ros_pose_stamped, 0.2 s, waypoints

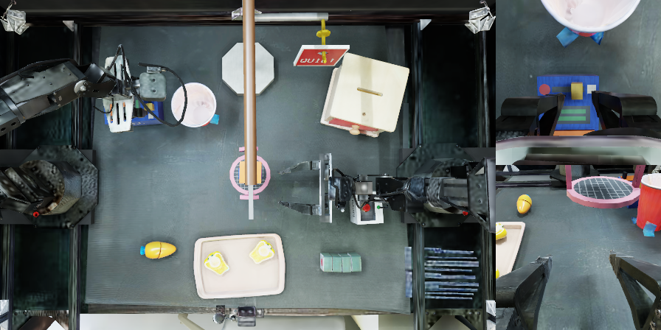R -3 -83 98, 0 98 -18, 100 0 1, 59. L 188 236 103, 1 -25 -97, -100 -7 1, 27. Camera 19 -3 861, 4 0 -100, 0 -100 0
right_pose: {position: {x: -0.0026, y: -0.0826, z: 0.0977}, orientation: {x: -0.542, y: -0.544, z: -0.455, w: 0.451}}
right_gripper: {position: 0.0591}
left_pose: {position: {x: 0.1879, y: 0.2365, z: 0.1030}, orientation: {x: 0.727, y: -0.675, z: 0.089, w: 0.086}}
left_gripper: {position: 0.0271}

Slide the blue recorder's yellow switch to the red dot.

right_pose: {position: {x: -0.0034, y: -0.0838, z: 0.0964}, orientation: {x: -0.548, y: -0.543, z: -0.451, w: 0.450}}
right_gripper: {position: 0.0599}
left_pose: {position: {x: 0.1879, y: 0.2363, z: 0.1034}, orientation: {x: 0.728, y: -0.674, z: 0.091, w: 0.086}}
left_gripper: {position: 0.0280}
